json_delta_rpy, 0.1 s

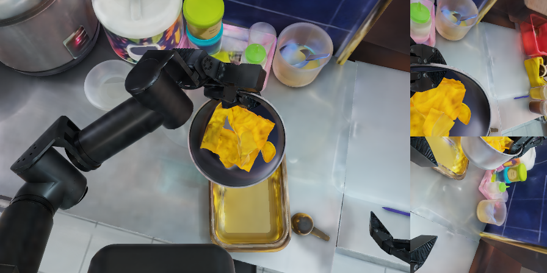R 263 -447 304, 75 29 -60, 37 -93 0, 103. L 495 -142 287, 7 -60 -79, -95 19 -23, 8. Camera 141 -48 1115, 29 2 -96, 8 -100 0

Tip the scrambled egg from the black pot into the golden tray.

{"left": {"position": {"x": 6.5, "y": -11.9, "z": 4.3}, "rotation": {"roll": -0.6, "pitch": -1.9, "yaw": 0.4}, "grip": 0.00}}
